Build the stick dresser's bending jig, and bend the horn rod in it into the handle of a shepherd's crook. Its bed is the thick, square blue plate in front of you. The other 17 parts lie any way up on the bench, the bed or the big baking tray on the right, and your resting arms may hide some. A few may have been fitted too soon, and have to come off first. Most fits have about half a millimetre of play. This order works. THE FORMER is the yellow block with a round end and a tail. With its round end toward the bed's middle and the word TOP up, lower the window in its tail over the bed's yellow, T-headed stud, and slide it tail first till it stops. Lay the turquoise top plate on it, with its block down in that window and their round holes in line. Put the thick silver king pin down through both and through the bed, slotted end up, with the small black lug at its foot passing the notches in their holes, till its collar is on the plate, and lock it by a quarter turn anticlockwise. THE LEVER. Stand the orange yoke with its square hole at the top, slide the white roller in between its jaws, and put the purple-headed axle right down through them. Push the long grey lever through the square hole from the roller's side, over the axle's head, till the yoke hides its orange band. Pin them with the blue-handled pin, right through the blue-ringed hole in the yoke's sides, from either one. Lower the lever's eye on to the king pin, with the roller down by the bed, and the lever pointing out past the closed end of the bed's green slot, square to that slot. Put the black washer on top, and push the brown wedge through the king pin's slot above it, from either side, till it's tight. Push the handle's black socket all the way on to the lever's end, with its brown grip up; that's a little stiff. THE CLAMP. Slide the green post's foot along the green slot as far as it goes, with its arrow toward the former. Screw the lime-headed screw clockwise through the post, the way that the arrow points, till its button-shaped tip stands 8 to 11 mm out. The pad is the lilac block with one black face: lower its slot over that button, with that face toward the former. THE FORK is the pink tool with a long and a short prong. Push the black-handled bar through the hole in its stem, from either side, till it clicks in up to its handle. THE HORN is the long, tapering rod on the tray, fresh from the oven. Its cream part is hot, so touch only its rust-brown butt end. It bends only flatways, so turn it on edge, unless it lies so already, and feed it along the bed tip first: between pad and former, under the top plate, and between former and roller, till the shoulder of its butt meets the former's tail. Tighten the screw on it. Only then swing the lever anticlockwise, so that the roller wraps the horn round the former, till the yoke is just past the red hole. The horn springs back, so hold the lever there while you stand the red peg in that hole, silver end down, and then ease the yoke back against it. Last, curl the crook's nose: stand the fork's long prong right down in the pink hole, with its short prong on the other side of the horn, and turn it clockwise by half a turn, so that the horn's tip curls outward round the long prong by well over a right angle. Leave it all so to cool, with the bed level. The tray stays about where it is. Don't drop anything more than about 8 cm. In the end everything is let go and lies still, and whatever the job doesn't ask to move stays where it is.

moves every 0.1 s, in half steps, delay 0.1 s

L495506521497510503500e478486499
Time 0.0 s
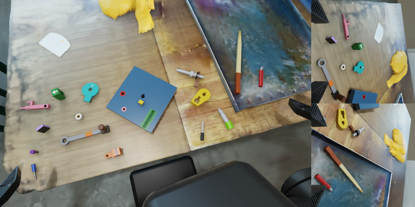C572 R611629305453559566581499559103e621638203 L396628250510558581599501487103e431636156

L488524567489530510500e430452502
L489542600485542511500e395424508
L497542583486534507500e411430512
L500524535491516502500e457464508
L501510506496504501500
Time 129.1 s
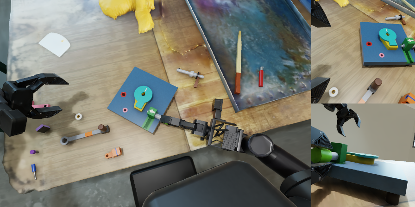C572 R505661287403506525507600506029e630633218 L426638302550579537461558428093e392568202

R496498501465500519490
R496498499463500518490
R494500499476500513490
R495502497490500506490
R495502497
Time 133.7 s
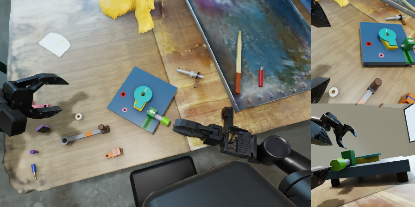C572 R517657280403500525495599484042e638623215 L426638302550579537461558428093e392568202

L500502500e500500500
L504504501e500504500
L511510498499500498500e498512500
L515514495499502496500e496518499
L518520494499502494500e496524499
L520524492500500492500e495528495
L523526491500500492500e496534493
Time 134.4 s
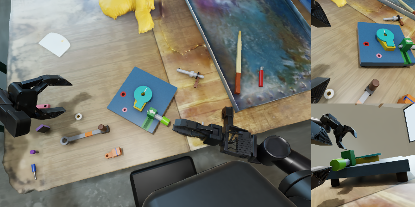C572 R517657280403500525496599484042e638623215 L430641302553577537463559428093e391572201

L521528489500500492500e494536488
L516530485498498491500e495538485
L510532484498496491500e497540479
L503534480499494494500e498538473
L496536474499492496500e500534465
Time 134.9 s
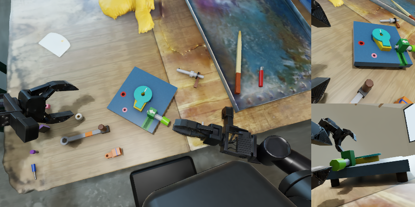C572 R517657280403500525496599484042e638623215 L433647299556573538468562428093e390580197

L486532470499490496500e501530459
L477530468499488498500e502524455
L465532465498488501500e505518452
L456530461497486505500e506510450
L446526457496486509500e508500447
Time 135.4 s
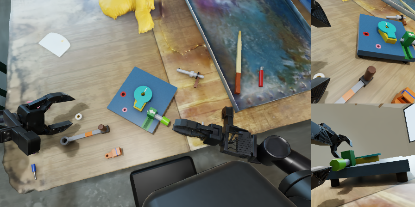C572 R517657280403500525496599484042e638623215 L426654292552574543475561425093e391585186

L438522451495486513500e508488447
L433524445492486517500e509474451
L430526439490488518500e511464453
L429522436489490522500e511456460
L428512438488492526500e512448466
